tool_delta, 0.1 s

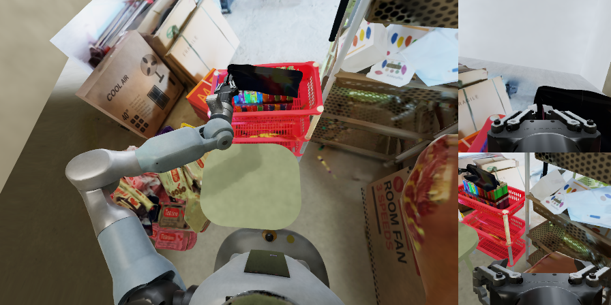R 580 466 91, -32 59 74, 91 -3 42, 104. L -108 579 576, 9 17 98, 99 -14 -7, 10. Camera 1330, -17 91 38, 98 19 0

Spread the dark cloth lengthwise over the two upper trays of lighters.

L500502498501497501490
